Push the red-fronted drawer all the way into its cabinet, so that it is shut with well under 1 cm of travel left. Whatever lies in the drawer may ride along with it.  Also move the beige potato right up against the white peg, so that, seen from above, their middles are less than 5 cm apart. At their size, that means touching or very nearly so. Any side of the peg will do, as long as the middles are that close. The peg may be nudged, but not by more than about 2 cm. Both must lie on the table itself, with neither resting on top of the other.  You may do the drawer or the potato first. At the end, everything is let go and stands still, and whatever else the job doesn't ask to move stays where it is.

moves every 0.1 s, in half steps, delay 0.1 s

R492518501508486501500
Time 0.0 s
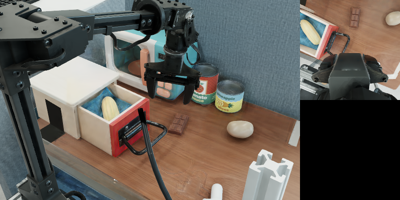C536 R509600386495600509403493521056

R485532506516470502500
R481542505519468503500
R481538505519468503500
R481538505519468503500
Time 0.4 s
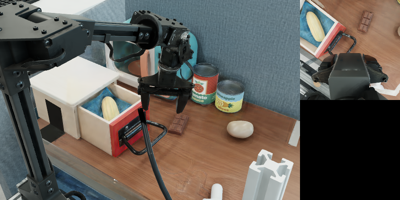C536 R504609388488598517401489494056

R482538505519470503500
R484540504517470504500
R482540505519468503500
R479534511517468506500
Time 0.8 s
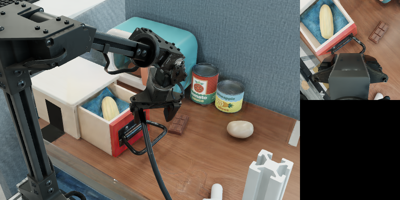C536 R499616389480594528406490467056

R476528518517470506500
R472518526517470504500
R464512530515470504500
R459504534515470504500
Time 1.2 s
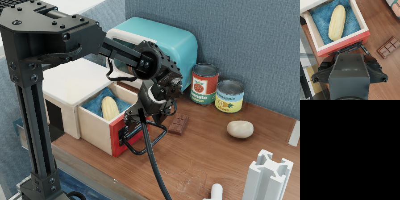C536 R494620393470589533416492446056

R455504537515472504500
R449502540515468504500
R450500542515468504500
R452498542515472504500
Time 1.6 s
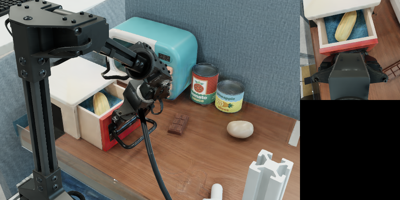C536 R486621399461585535429497430056

R450498542513474504500
R450498542508484503500
R453498539502494502500
R458498532
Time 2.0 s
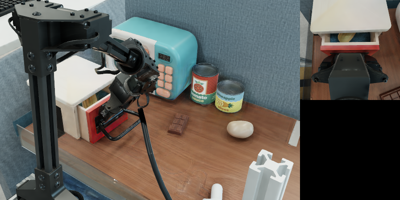C536 R478621405456582536437500422056

R469498525
R475498522
R477498522
R479498519
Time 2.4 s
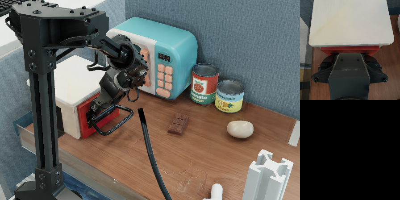C536 R474621409456582535437500422056

R480498517
R482498517
R482498517
R483498519
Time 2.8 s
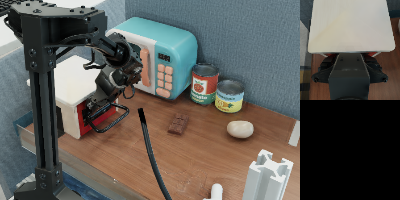C536 R472621410456582535437500422056

R483498519
R482498517
R482496517
R482496515
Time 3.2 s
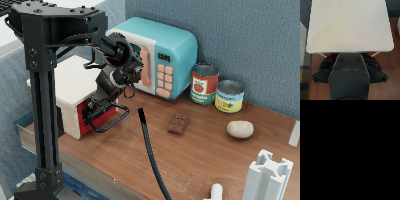C536 R473621410456583535437500422056

R482498513
R482496515
R482496515
R482498513
R482498515
R506488501499492494500
R532478485496484486500
R529478488496486488500
R549486489496490488500
R569488488496488484500
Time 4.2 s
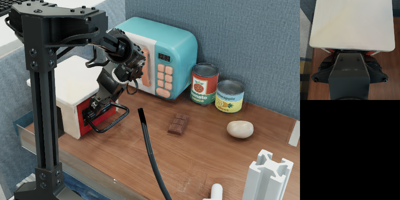C536 R476620408459587527446500416056

R577490491495488482500
R578498495496490484500
R578506497496490486500
R582508496494490487500
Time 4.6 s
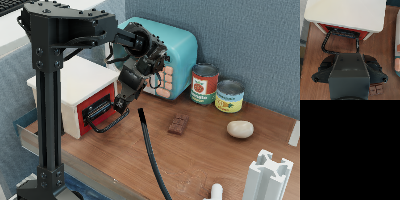C536 R491619407467592522455505411056

R554504498495496493500
R554502498497496492500
R568500498496490488500
R583500498494490487500
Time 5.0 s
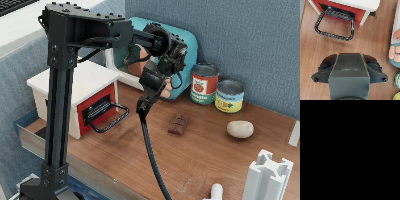C536 R502620407472594517462505408056

R556500498495496491500
R556500498497496490500
R568498496496490488500
R582498496494490487500
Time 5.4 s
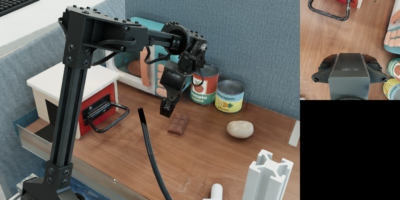C536 R512620406477596513467505406056

R556498494495496491500
R556498496497496490500
R568496496496490486500
R582498496494490487500
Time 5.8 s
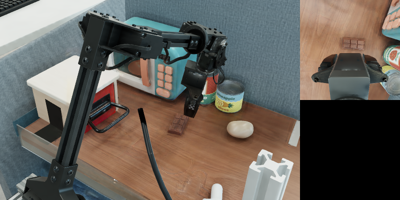C536 R524620406484598509474505403056

R556500494495496493500
R554502494497496490500
R560498495494492489500
R562498495494494489500
